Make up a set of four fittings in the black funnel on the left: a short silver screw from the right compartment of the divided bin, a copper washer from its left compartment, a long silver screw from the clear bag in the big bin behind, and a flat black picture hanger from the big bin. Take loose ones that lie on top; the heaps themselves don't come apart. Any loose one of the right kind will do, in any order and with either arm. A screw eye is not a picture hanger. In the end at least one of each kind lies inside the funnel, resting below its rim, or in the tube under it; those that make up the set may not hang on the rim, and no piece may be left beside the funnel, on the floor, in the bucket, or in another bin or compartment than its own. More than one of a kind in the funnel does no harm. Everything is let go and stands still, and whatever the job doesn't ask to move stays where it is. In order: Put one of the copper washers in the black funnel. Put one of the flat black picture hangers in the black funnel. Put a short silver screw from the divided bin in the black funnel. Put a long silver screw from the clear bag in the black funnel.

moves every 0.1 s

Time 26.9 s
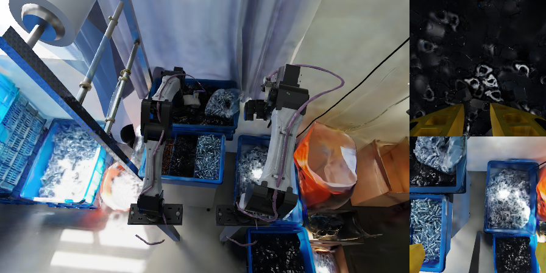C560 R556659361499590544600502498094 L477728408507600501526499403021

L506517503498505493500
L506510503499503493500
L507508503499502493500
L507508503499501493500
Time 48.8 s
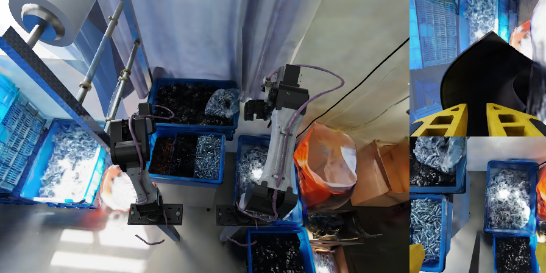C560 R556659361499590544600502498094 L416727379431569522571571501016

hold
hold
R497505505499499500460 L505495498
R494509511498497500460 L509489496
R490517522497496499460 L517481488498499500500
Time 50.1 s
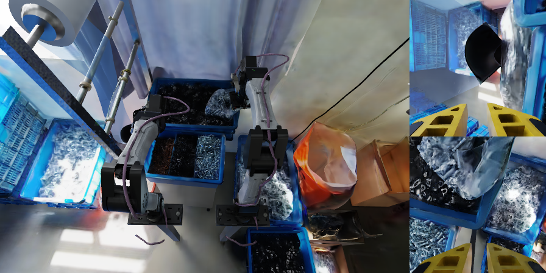C560 R539688391494597525597501523013 L439693364446577535582557503016

R472542554493486497500 L535450447504511470500
R473539548494487497500 L535452448504512470500
R476538542494488497500 L536452448503513470500
R482535528495491497500 L536453450504514471500
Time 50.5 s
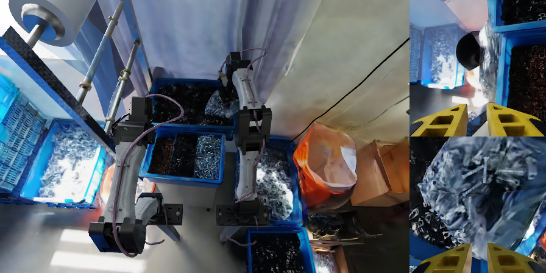C560 R531700407492598520594500534013 L446675352468581550593536503016

R487532520496494498500 L536452453505515472500
R492526508496496498500 L534458459504515475500
R494521505497497498500 L532462464504515477500
R495513503498497498500 L528470471503514481500
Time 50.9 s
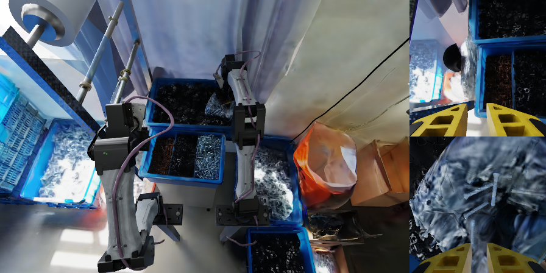C560 R528708412493599515593501538013 L452654339491577564599512499016

R496509503 L525476477503512484500
R497506502 L519482484503510489500
R498506501 L513485490503507492500
R498506501 L511492494502506495500
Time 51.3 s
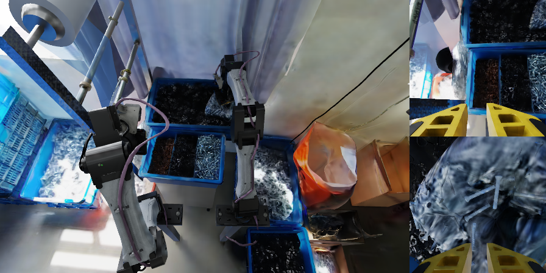C560 R527709412493599515592501538013 L454647334498574567600504498016

R498506501 L511497498500507496500
R498505501 L511501500499507497500
R499503500 L509500500500506497500
L508500501500506497500
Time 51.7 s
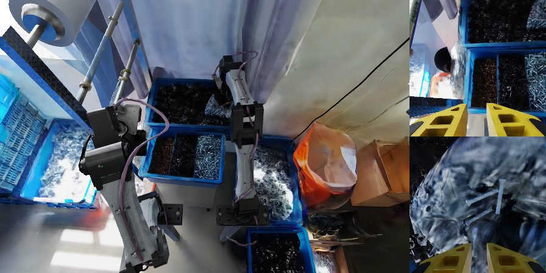C560 R527710413494599515592500540013 L455647333500574567600503497016

L508499501500505497500
L507499501500504498500
L504500502500503499500
L502500501
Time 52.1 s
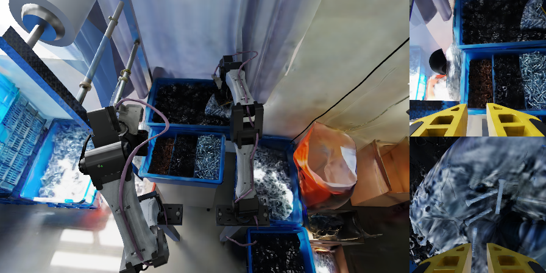C560 R527710413494599515592500540013 L456646333504574567600501493016

hold
hold
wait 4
R498502501500504501500
R496504502500507501500
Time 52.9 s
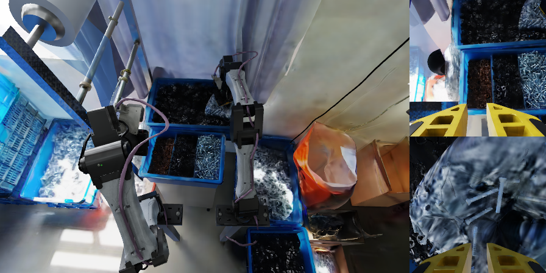C560 R527710412494599514592500539013 L456646333505574567600501492016

R495506502501509501500
R493508503501511500500
R495510503500508500500
R497511501500506500500
